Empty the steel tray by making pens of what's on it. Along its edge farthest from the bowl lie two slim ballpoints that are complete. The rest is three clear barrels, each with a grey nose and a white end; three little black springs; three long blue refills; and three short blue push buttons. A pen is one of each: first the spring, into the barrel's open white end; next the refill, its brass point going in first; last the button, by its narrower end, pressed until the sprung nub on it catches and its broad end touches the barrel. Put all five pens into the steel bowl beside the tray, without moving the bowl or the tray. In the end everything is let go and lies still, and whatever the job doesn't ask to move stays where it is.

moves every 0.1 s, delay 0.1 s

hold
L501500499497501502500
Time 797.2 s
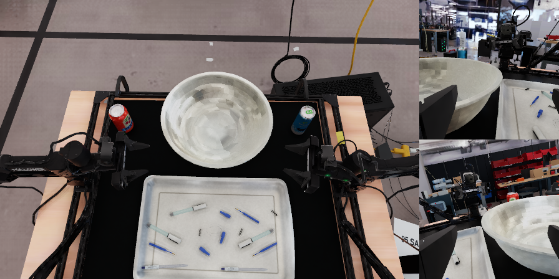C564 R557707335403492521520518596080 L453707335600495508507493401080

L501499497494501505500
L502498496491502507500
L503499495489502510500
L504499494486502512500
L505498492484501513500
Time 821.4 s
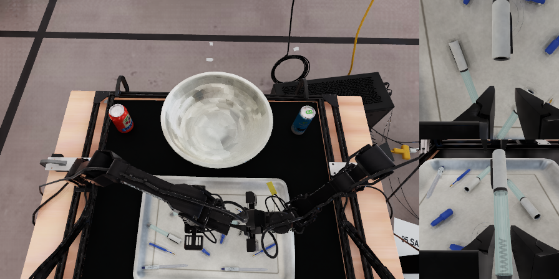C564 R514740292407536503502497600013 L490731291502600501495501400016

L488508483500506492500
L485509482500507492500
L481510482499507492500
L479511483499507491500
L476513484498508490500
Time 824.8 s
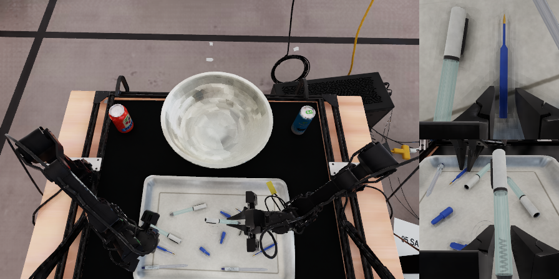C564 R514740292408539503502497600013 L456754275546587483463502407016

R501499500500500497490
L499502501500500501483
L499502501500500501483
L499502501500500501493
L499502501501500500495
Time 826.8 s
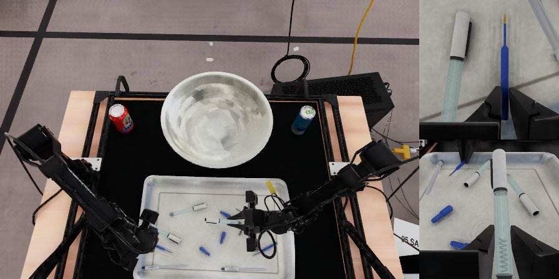C564 R514739293409541504502497600013 L456751275545588484463501407006

L502497498
L502498498
L501498499
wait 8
L501499500
L505497500501499501494
L510493500502497503495
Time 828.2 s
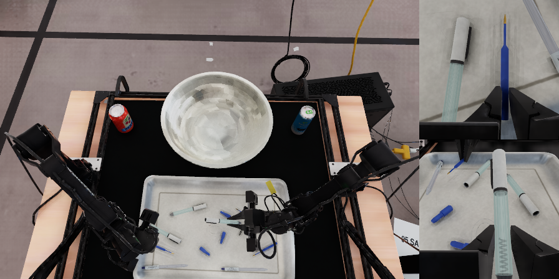C564 R514739293409541503502497600013 L456750275546587483464501407006

L514490502502496505495
L519486503502495506494
L521483505503494508494
L522480507503493509495
L522479510503492510494
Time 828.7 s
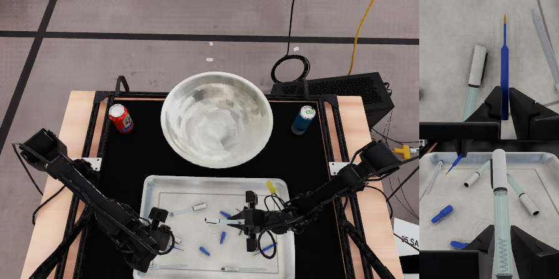C564 R514739293409541503502497600013 L465743276538592490471502404006

L522477513503492510494
L520476516503492511494
L517476518502492511495
L514475519501492511495
L512477520501492510495
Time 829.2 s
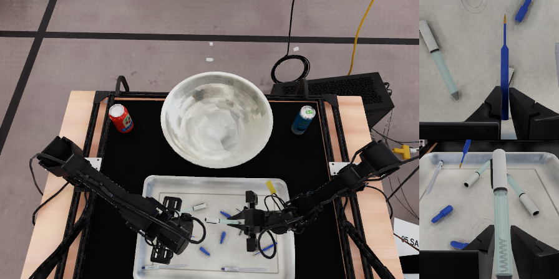C564 R514739293409541503502497600013 L475731283521598499486502401006

L509479519501492509495
L506482517501493508494
L503484514500495506494
L502488511500496505494
L501494506500498503494
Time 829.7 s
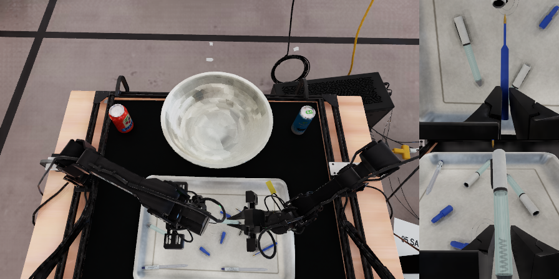C564 R514739293409541503502497600013 L479722292508600501497502400006

L500498503
hold
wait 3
L501502499
L502504498
L503504499
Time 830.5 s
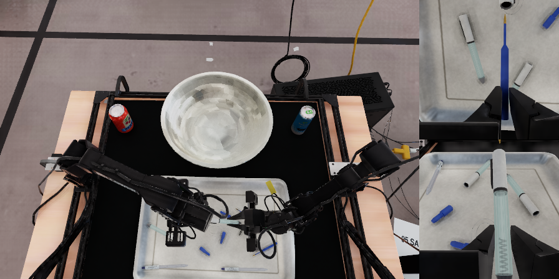C564 R514739293409541503502497600013 L480721293506600502498502400006

L503504499
L509506499
L515509500
L519510501
L519509500
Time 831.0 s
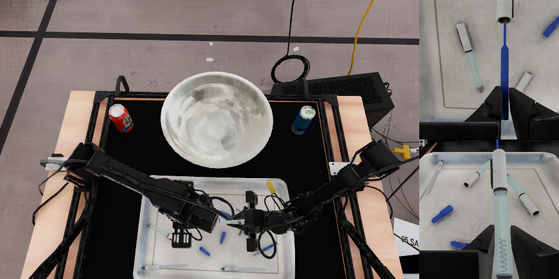C564 R514739293409541503502497600013 L484724292506600502498502400006

L519509499
L519509499
L519509500
L518509500
L511506500
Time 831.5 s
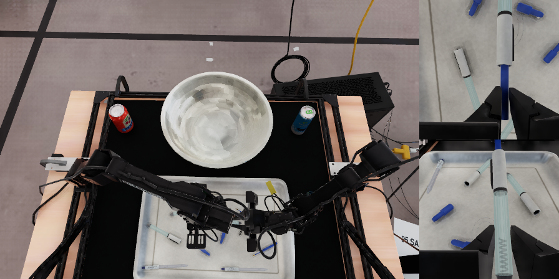C564 R514740292409542503502497600013 L494729292506600502499502400006

L504503501
hold
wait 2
L495497500500500500514
L491493500500500500513
L487489500500500500510
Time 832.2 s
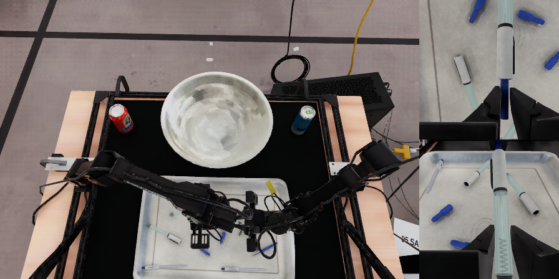C564 R514739293409542503502497600013 L494730292506600502498502400012

L486485501
L490490500
L497497500
hold
hold
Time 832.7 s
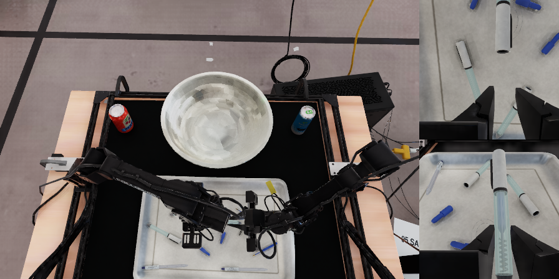C564 R514739293409541504502497600013 L490725292506600501498502400017

hold
hold
R504500500
R508500499
R510500499
R509500500
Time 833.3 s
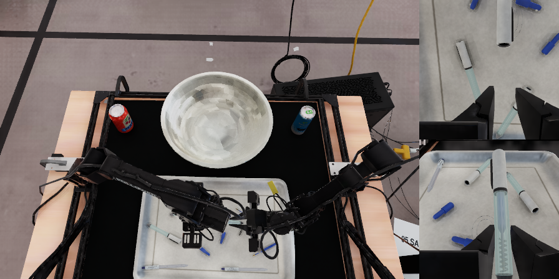C564 R516740292409542503502497600013 L490725292506600501498502400017

R508500501
R507500501
R506499500
R506500500
R506501500
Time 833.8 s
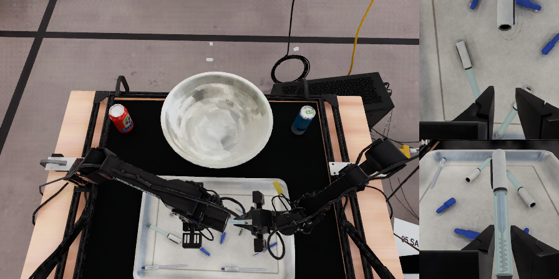C564 R520739292409541503502497600013 L490725292506600501498502400017

R505500500
R505500500
R505500500
R505501501
R504500501
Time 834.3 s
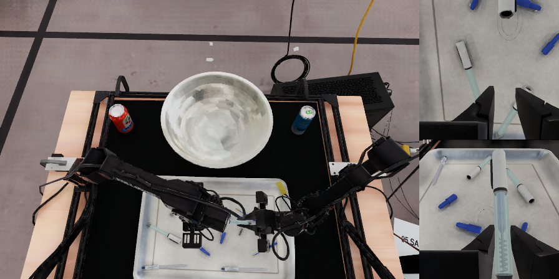C564 R522739292409541503502497600013 L490725292506600501498502400017

R505500500
R505500501
R505500500
R505500500
R503500500
